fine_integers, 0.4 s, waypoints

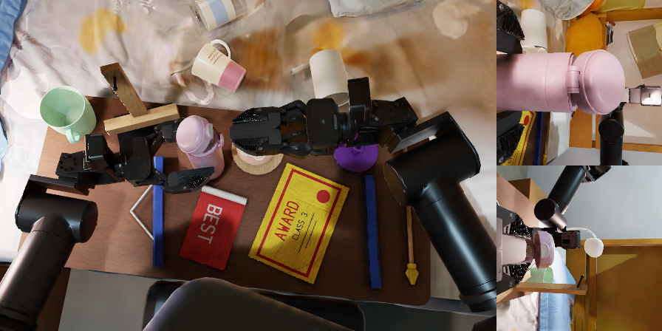R 389 63 274, -13 98 -11, 99 13 -1, 0. L 384 119 171, 27 -96 -3, -96 -27 0, 65. Camera 164 24 925, 26 3 -97, 10 -99 0
38902,6309,27395,-11934,-13513,-10539,0,38406,11883,17089,14393,-10867,13917,6457

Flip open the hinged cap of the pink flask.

38826,7089,27337,-11915,-13513,-10545,0,38350,11975,16811,14478,-10835,13859,2345
